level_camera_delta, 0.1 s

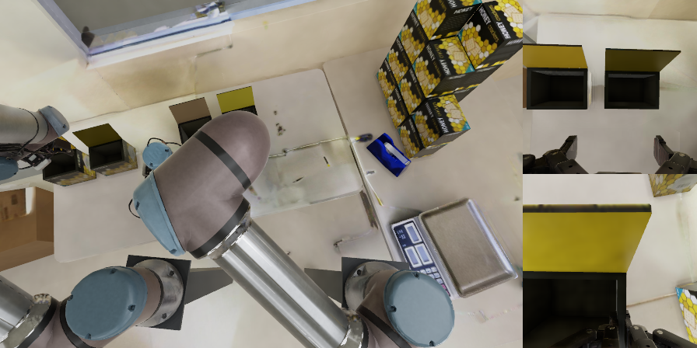R -332 1025 303, -7 100 6, -2 -7 100, 9. L -716 897 349, 7 100 6, 97 -8 24, 88. Camera 1192, -3 95 30, 100 3 0

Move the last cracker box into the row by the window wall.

R501478499499508501491 L500500500500500500499
